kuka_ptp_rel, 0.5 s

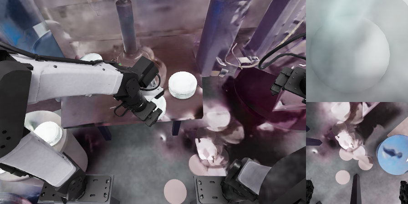R joints -38 66 67 -69 0 -1, 195 -381 187, 28 -22 -93, -61 -79 0, 94. L joints -38 91 51 -35 2 2, 244 33 32, 18 -20 -96, -65 -76 3, 93. Camera -82 -9 561, 58 2 -81, 2 -100 -2

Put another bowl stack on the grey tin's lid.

R: GRIP(94.0)
L: PTP_REL {A1 0.08, A2 5.46, A3 5.23, A4 0.33, A5 0.08, A6 0.07}
L: GRIP(92.8)
